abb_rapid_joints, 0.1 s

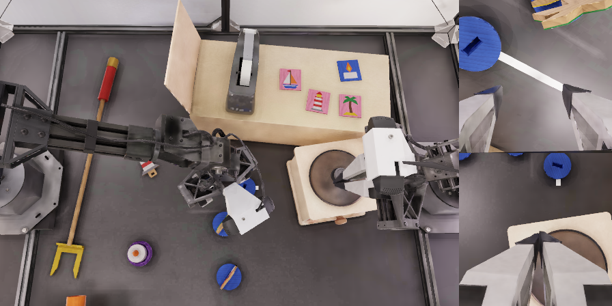R joints 16 -37 40 -13 54 20, -39 -190 251, 0 57 -82, 100 1 1, 0. L joints -1 24 2 -1 66 58, -6 19 69, -2 3 -100, -53 85 4, 49. Camera -161 4 795, 30 -1 -95, 0 -100 1
T_ROB_R: MoveAbsJ [15.6,-36.5,40.3,-12.6,53.6,20.0], vmax, fine, tool0;
T_ROB_R: g_MoveTo 0.0;
T_ROB_L: MoveAbsJ [-0.6,24.4,1.8,-0.8,66.1,57.6], vmax, fine, tool0;
T_ROB_L: g_MoveTo 48.7;

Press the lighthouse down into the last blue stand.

T_ROB_L: MoveAbsJ [-1.2,19.2,9.4,-1.8,62.7,40.0], vmax, fine, tool0;
T_ROB_L: g_MoveTo 48.2;
